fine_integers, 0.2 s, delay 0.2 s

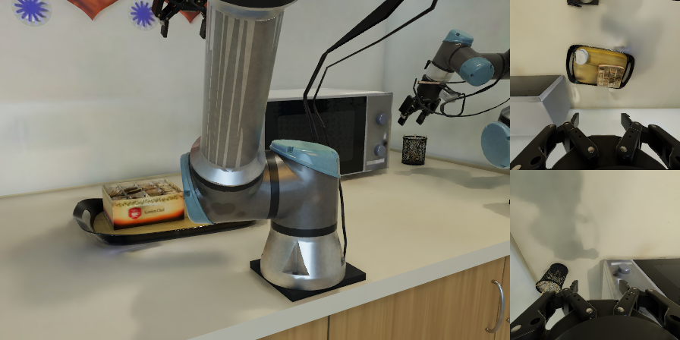R 448 -341 176, 49 6 -87, -5 100 4, 87. L 377 470 431, 49 2 -87, -4 100 0, 87. Camera -603 833 372, 85 -47 -23, -49 -87 0
44765,-34106,17572,-589,26309,671,8713,37695,46990,43059,-472,26269,169,8737

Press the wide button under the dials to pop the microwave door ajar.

39531,-25812,9846,-844,25926,1221,8713,37695,46991,43060,-472,26269,170,8737
